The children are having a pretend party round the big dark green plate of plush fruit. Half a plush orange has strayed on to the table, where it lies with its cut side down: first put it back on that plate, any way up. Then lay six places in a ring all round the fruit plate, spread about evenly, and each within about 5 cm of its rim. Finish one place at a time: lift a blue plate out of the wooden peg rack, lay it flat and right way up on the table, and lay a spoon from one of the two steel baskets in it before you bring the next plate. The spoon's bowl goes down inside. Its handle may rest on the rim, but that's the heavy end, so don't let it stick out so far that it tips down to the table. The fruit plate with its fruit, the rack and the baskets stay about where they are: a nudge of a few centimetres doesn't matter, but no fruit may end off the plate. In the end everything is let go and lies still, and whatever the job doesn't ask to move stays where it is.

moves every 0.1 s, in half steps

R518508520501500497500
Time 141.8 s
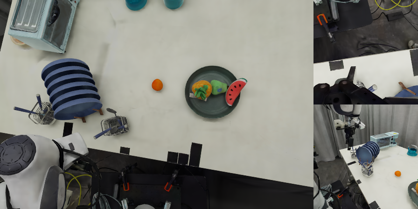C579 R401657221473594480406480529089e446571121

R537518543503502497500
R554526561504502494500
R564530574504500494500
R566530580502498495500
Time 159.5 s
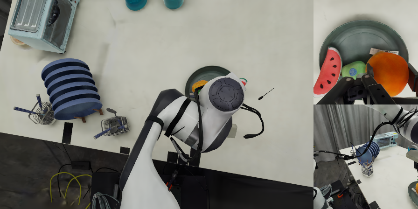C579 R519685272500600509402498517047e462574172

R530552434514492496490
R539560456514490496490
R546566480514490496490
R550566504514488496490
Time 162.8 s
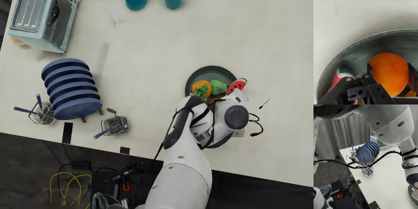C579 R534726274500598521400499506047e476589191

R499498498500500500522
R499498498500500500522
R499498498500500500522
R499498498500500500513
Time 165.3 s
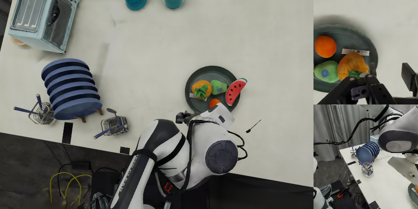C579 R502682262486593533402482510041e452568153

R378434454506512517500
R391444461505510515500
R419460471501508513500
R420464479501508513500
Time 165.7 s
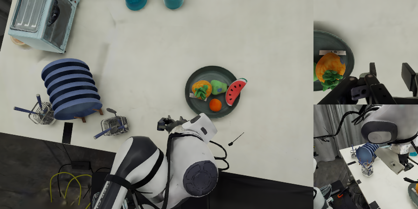C579 R488673258482591537404476511041e444568140

R416464483501508513500
R405460488503510512500
R421466489502508510500
R418466493502508510500
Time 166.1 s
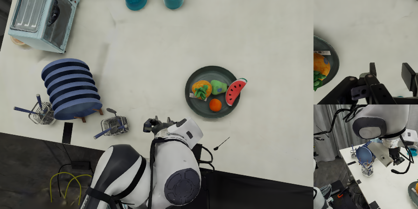C579 R477668258479589540405472513041e441569132

R415466496500508511500
R406464500501508513500
R421470500500506511500
R420470503500506509500
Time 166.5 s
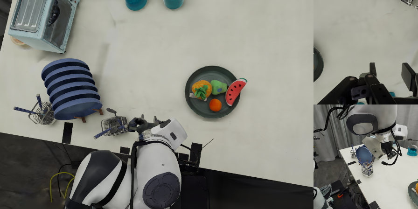C579 R465664259476587543406468513041e438570127

R418472508500508509500
R408470515500508511500
R424476512500506509500
R425478518500506509500
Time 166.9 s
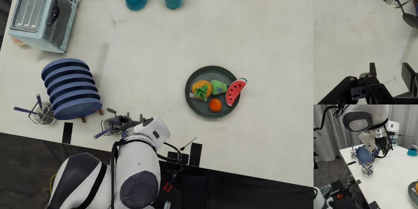C579 R453660261474586544407465513041e437571124

R425478527501508506500
R415476536501508508500
R430478534501508506500
R428478541501506506500
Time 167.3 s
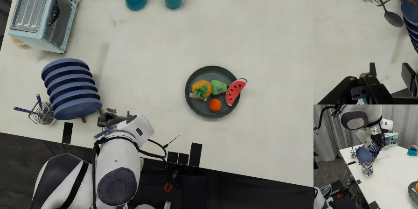C579 R443658264473585545408463514041e436571124

R427478548501506506500
R419480558501506506500
R431486553499506507500
R430490560499506507500
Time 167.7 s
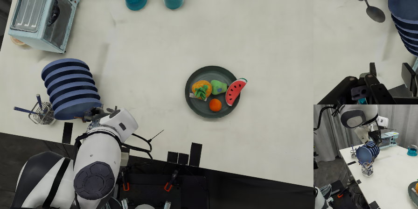C579 R433655269472584547409462514041e436570126

R428492565497506508500
R419492573497506508500
R430492564497506508500
R426494566499506507500
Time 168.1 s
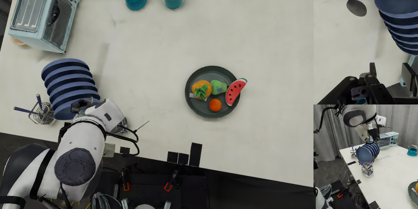C579 R423654276471583548410460515041e436569132

R425496567500506509500
R415496571500506509500
R428496560500504509500
R422498557500506511500
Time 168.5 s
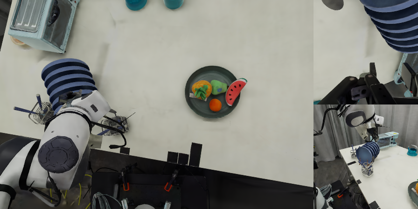C579 R413653282470581550411458515041e437568138

R417500555501508513500
R404502556503508516500
R417502546502506514500
R415508529505508520500
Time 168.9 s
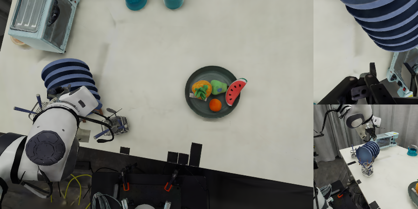C579 R402654287467578553413453516041e437568144

R412514518509512525500
R404516506512514527500
R417524485514512527500
R444526477511508519500
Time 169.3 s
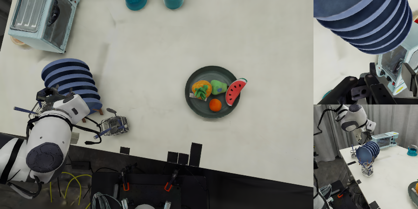C579 R389655286461569560422440517041e437568147

R465526472510508517500
R480520474509506516500
R479520472509506516500
R481518467512506517500
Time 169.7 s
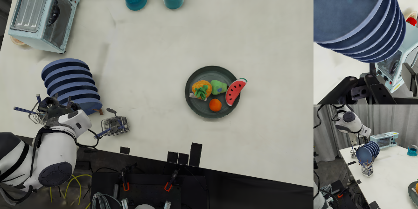C579 R386660280457563565428433518041e437568147

R481510471511506515500
R481508458514508518500
R479508444519510522500
R483500457516506517500
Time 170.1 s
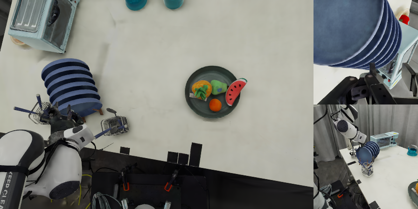C579 R383664273455555570436425518041e436568144

R499502448516506517500
R504502446516506517500
R505504438517506519500
R506504440516506517500e466520399
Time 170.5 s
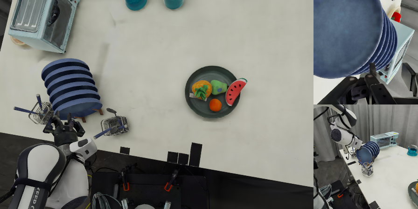C579 R382667265453547575443419516041e434569135

R508500450515504513500e462524405
R508494459513504510500
R507492466511504510500
R505490472508504512500
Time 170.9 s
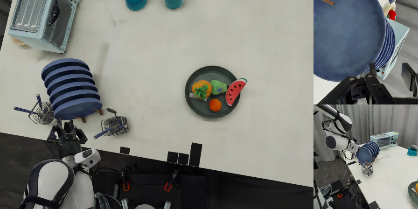C579 R383669259453542578446417512041e430571126

R503492477507504510500e468524438
R502494479505502511500e465526441
R499494478505502511500
R499492478505502511500
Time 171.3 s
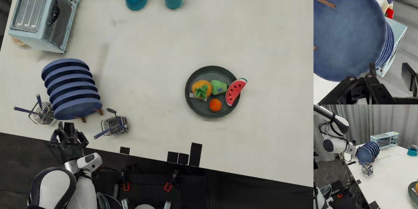C579 R384669256454539580448415511041e427574120

R499490483502502510500
R498490490502502510500e474522461
R494488496501500508500e476518471
R492490497501500508500
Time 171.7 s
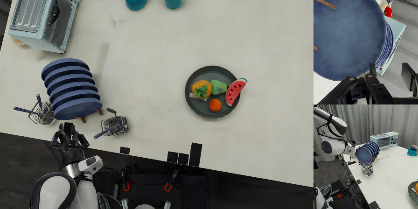C579 R384669254454537581449415510041e424576116

R493490499501500506500
R493490499499500507500
R493492499499500507500
R496496500
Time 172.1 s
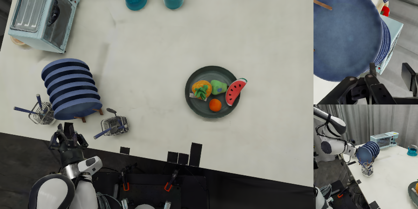C579 R383668254453536581452413510041e423577114

hold
hold
hold
hold
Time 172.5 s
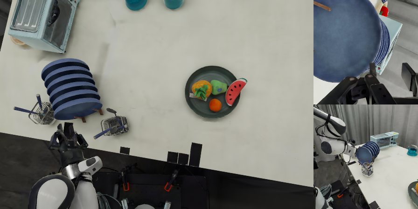C579 R383668254453535581452413510041e423577114

hold
hold
R493504499499502498500
R488506499499506498500
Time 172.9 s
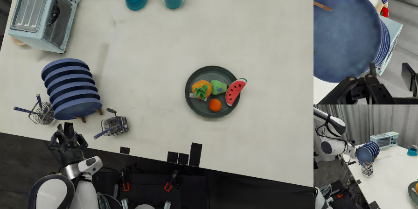C579 R383669254453536580452413511041e422578113

R487506499499508498500e421558450
R488496503502508499500e430554452
R493486503504506500500
R495482504504504500500
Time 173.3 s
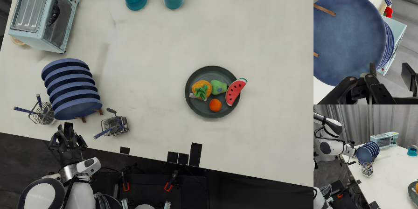C579 R382671253455537581451413512041e414583109

R498484505
R500490504
R500494504
R500494504
R499494503
R497494503
R497496503
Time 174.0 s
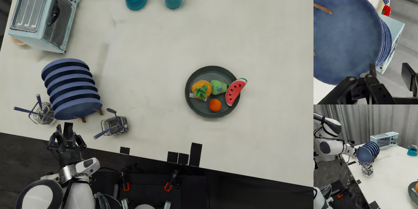C579 R382669254455536582452413512041e413584108

R499496503
hold
hold
hold
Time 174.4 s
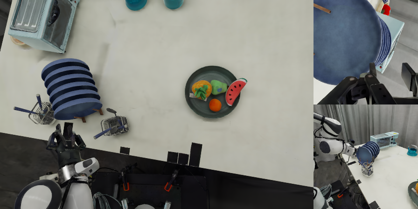C579 R381669254456536582452413512041e413584108

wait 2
R489508509496492502500
R478516519493484503500
R459530536485472505500e505454599
R446544550477464508500e517436646
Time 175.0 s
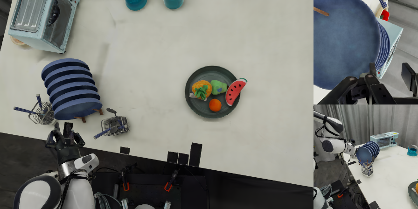C579 R379670256450538578451414511041e413582113

R440550557478468510500
R439552554481474511500
R441546544484480509500
R445538533490482507500
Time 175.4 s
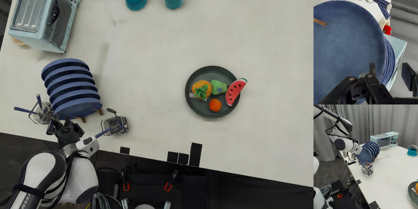C579 R373675265442542570453413513041e414576131

R452530524494484505500
R457524517495486504500
R464520512496488502500
R468518508498490501500e515492548
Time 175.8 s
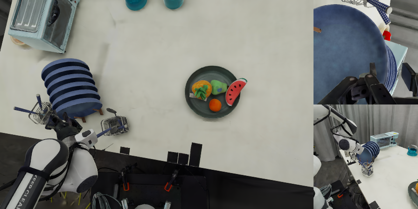C579 R369678268439542567454412514041e417573142

R473516508499492498500e510496542
R475516507499494498500
R475514507499494498500
R479512503
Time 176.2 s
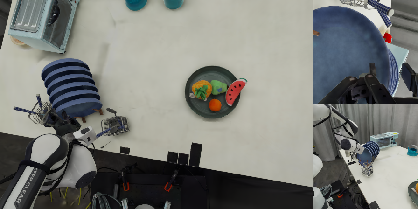C579 R367680270438543566454412514041e417573146

R483508501500494500480
R488506499502496499480
R489504496502496499483e506498508
R489504496502496499494
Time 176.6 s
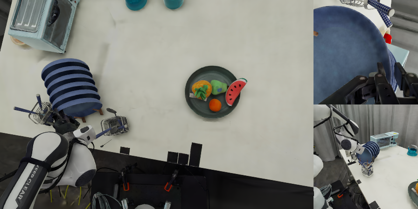C579 R366680270438543566454412514020e418573147

R489504494
R491504495
R495502498
hold
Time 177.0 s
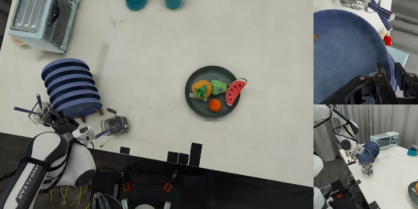C579 R365681270437543565453413512021e418573148

hold
hold
hold
R499498498500500500480
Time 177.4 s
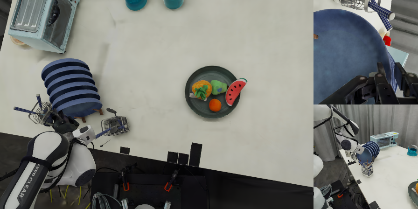C579 R365681270437543565453413512019e418573148

R499498498500500500480
R499498498500500500484
R499498498500500500494
hold
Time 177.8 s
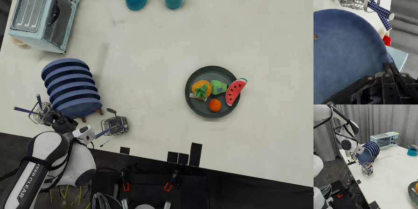C579 R365680270437543565453413512005e418573148

hold
hold
hold
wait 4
R504502500
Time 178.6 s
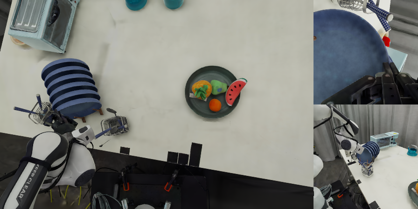C579 R364680270437543565453412512005e419573148

R504502500
R504502500
R504502500
hold
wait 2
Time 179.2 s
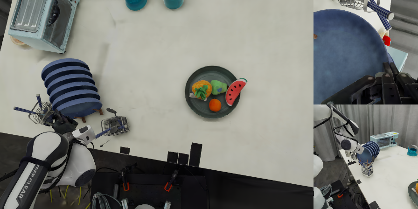C579 R365680270437543565453413512005e418573148

hold
hold
hold
R501474493503500501496
R503444488506500504496
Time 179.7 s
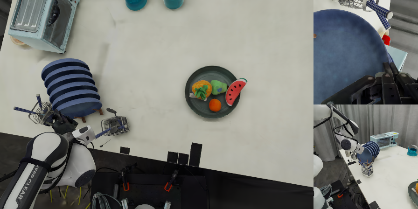C579 R365679270437542566454412512005e418573146

R501410488505498502496
R498388490
R498368486
R502358479
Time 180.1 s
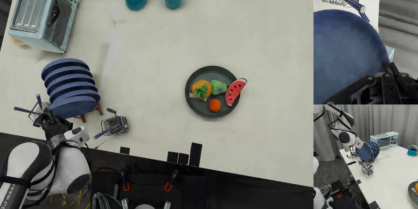C579 R365663269436540565455411511005e419573134

R522356490500494491496
R541360504498488481496
R566378530494480472496
R580394552490474467496
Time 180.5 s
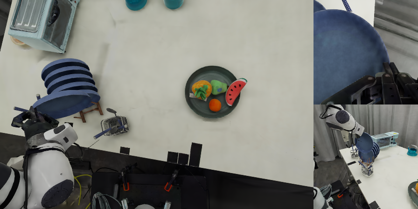C579 R371640269437547561445417507005e422575121

R585410567486470464496
R589424576482466464496
R592436584481466462496
R595444589482464464496
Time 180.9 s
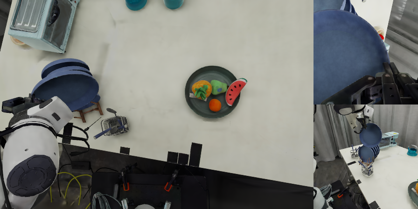C579 R385625276441564549428431503005e424573127

R591460586482464469496
R586472584481466473496
R575484574483468477496
R573494570484470479496
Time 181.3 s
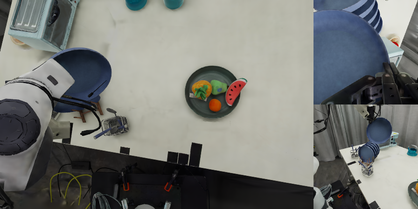C579 R398619285448577537416445497005e429570141

R577500569484468479496
R572504562485470481496
R576512562485470481496
R582520562485470481496
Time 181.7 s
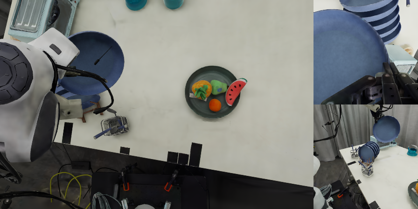C579 R409619292457586528410458489005e437569153

R584524561483470481496
R586534560484472483496
R587542557485472485496
R588550555485474485496
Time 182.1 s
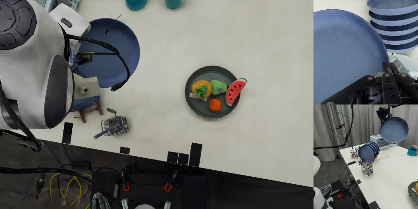C579 R421623298467592519406470482005e446570165

R568540544487478490496
R564546541488478492496
R565554537490476491496
R574564537489474490496
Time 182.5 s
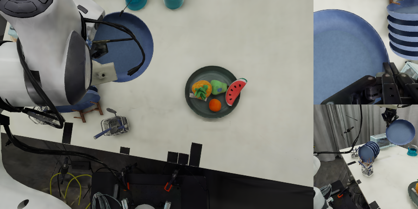C579 R431629302473595514405477478005e452573173

R558556531490476493496
R560562530490476493496e537536569
R564568531490474491496e533538569
R575578530488474488496
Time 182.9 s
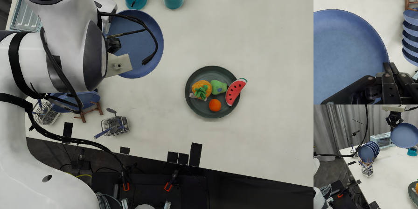C579 R439636306479597510406482472005e456576179

R560568526490478491496
R562572527490478491496
R567576527489476490496
R577582529487474486496
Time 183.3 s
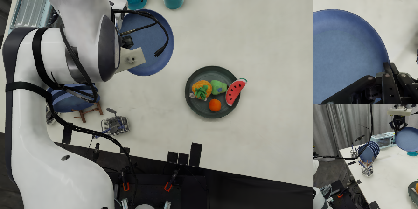C579 R447644308486599506406489467005e458579184

R562570525487476490496
R562574527487476490496
R568576529486476489496
R575584530487474486496
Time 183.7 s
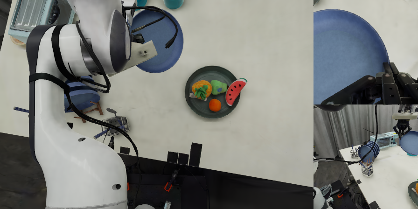C579 R455651311494600502408495461005e460583189

R562572525487478490496
R564578526487478490496
R569580526486476489496
R577586529485474485496
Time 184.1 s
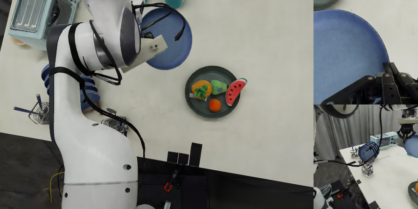C579 R463659314502600500411501455005e462587194

R563576524486478489496
R564580526486476489496
R569582526485476487496
R578588528484474483496
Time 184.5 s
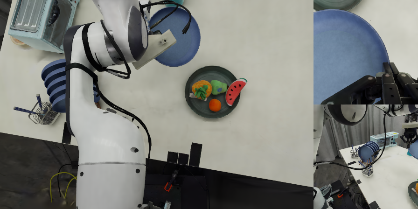C579 R472666317510599497415508448005e463592199

R563578522485478487496
R565582523484476488496
R571584525485476485496
R580590528483474481496
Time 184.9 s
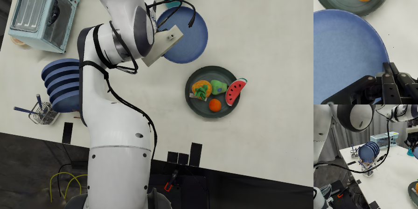C579 R480674320520598495420513442005e464597204

R565580523485478487496
R566584525485478485496
R571588527484476483496
R579594530483472481496
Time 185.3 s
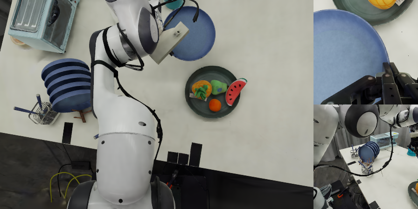C579 R489681323530595493426519435005e464602209

R564584526485476487496
R568588529485476485496
R575590530486476482496
R582596531484474479496
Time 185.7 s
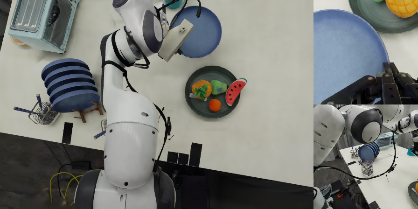C579 R497688326539592493434523429005e464609213

R566586525485478485496
R563596524485478485496
R565602523485476485496
R566606521484476483496
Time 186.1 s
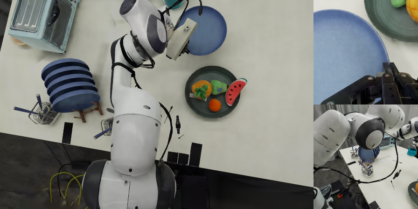C579 R505696330548587493442526423005e464616216

R559620515485480487496
R550626508486484489496
R539610504488486492496
R530604498489488496496
